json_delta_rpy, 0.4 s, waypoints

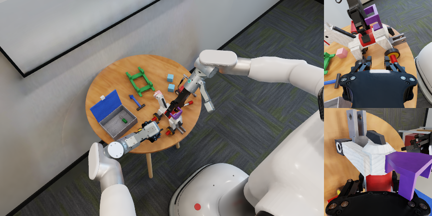R 465 23 82, -2 72 -70, -1 70 72, 40. L 446 116 86, 6 -88 -48, -93 12 -33, 26. Camera 134 358 932, 38 -33 -86, -64 -77 0

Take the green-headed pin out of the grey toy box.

{"right": {"position": {"x": 1.4, "y": -2.5, "z": -1.1}, "rotation": {"roll": -0.5, "pitch": -0.1, "yaw": -0.1}, "grip": 0.00}, "left": {"position": {"x": 2.5, "y": 2.9, "z": 1.0}, "rotation": {"roll": 0.3, "pitch": -0.2, "yaw": 0.4}, "grip": 0.38}}
